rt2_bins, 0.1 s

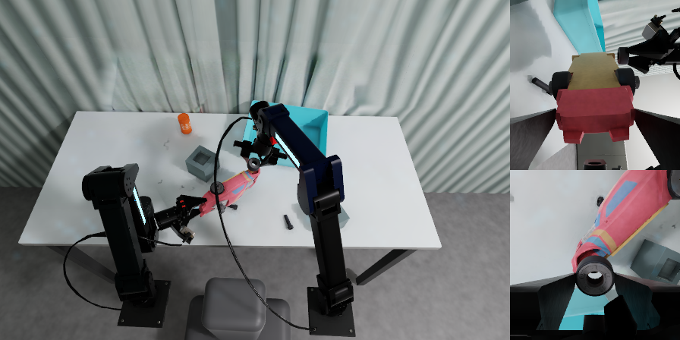R 413 -29 189, 5 23 -97, 9 97 24, 44. L 276 136 131, 50 -85 -17, -7 -23 97, 91. Camera -142 -32 1003, 54 0 -84, 4 -100 2

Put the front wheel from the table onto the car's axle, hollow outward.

0 128 128 128 128 128 128 255 128 128 128 128 128 128 116
